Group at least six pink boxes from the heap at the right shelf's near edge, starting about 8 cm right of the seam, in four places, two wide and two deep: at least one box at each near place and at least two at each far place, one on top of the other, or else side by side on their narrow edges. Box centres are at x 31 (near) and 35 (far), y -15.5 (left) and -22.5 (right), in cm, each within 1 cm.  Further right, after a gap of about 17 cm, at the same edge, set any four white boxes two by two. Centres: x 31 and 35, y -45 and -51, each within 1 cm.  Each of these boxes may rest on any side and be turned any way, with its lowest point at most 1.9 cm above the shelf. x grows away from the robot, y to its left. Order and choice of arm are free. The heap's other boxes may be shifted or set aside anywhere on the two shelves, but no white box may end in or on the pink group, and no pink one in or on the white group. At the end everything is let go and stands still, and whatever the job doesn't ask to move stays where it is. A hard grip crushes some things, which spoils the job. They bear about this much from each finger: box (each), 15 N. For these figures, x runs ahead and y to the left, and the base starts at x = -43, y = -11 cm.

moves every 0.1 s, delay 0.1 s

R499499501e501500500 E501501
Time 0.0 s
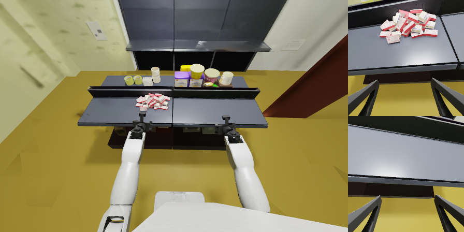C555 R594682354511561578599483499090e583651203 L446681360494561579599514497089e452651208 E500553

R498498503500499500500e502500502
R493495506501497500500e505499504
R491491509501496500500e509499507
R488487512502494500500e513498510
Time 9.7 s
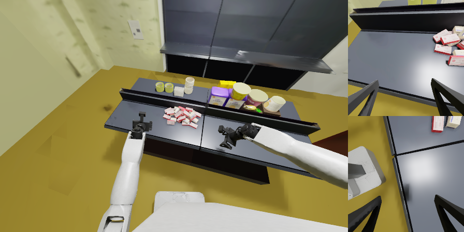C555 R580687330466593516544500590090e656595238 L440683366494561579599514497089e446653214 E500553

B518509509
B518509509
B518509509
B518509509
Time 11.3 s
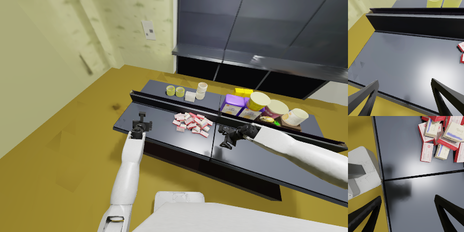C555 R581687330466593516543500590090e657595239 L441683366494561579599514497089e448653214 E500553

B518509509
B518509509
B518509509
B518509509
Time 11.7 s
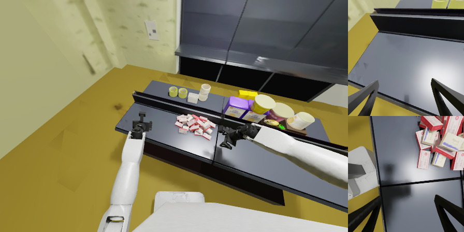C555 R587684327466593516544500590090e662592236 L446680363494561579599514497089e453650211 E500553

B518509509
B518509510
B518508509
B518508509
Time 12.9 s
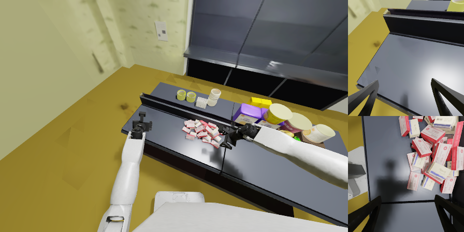C554 R584684332466593516543500590090e660592240 L443681368494561579599514497089e450650216 E500553

B518509509
B518509509
B518509509
B518509509
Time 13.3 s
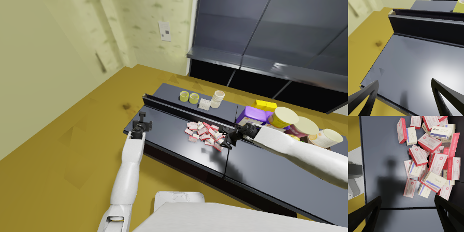C554 R582688330466593517544500590090e657596238 L441685367494561579599514496089e447654215 E500553

B519509509
B519508509
B519508509
B518508509
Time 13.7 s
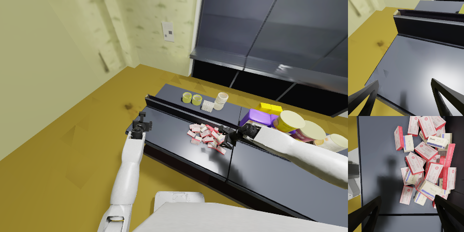C555 R583686330466593516543500590090e659594238 L442683365493561579599514497089e449652213 E500553

B518509509
B518509509
B518509509
B514507507
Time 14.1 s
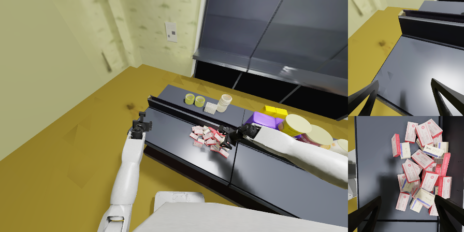C555 R589683332466593517544500590090e665591240 L448680369494561579599514497089e455649217 E500553

B509504504
B505502501
hold
hold
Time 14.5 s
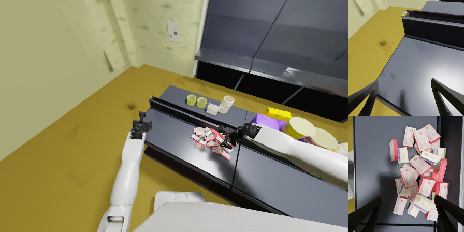C555 R584685328466593517544500590090e658594236 L443682366495561579599514496089e449652214 E500553

hold
R497501503499499498495
R492503506498498496495
R481504514498495492495
R473504520498493490495
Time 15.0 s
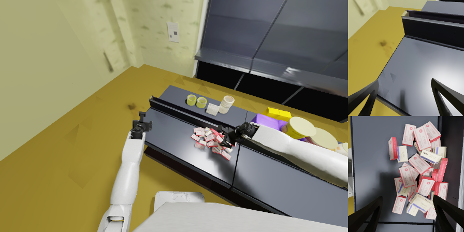C555 R583687329471595514543500590084e656595239 L443682366495561579599514496089e449652214 E500553

R466504525499492489495
R465504528499492489495
R467505527498492488495
R468506527498492488495
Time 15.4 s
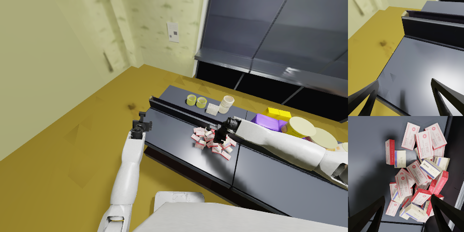C555 R573691336486599508533497594076e646600254 L443682366495561579599514496089e449652214 E500553

R467505528499492488495
R467506528499492488495
R467507527499492488495e456495547
R467508527499492489495e453495544
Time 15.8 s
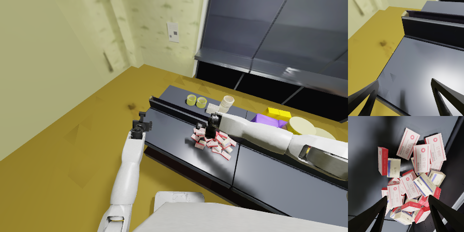C555 R563696345504600503521496598068e632602272 L443682366495561579599514496089e449652214 E500553

R469507527499493491495
R471507526500495493495
R480505516500497496495
R487510509500498498495
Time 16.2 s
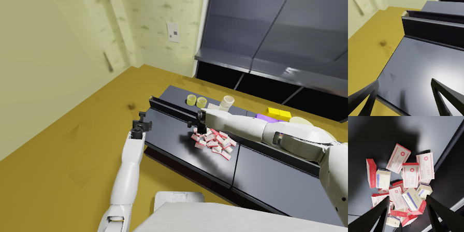C555 R553699354516599502513496599060e617601285 L443682366495561579599514496089e449652214 E500553

R494516504499499498500e483516498
R498518503e484518495
R496518496
R497516495
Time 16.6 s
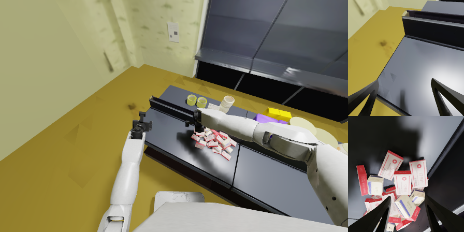C555 R552704358518598503512495599056e611605286 L443682366495561579599514496089e449652214 E500553

R498511499
R500509500
R501507500e496509494
R500507500e496510494
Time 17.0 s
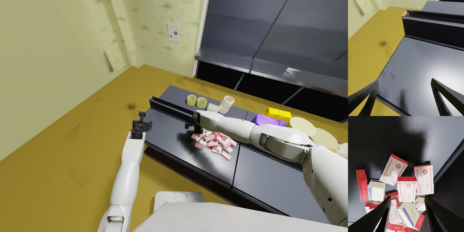C555 R551708357518598502511496599056e608608285 L443682366495561579599514496089e449652214 E500553

R500511496
R500510495
R499505497
R499501499
